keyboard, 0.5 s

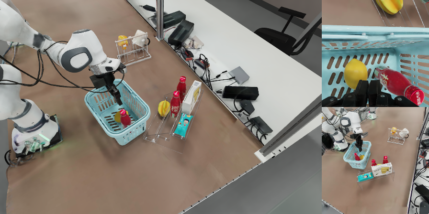R -215 724 572, 25 95 -20, 57 -31 -76, 0. Camera 891, 0 80 60, 100 0 0

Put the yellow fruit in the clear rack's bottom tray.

> f1 z43
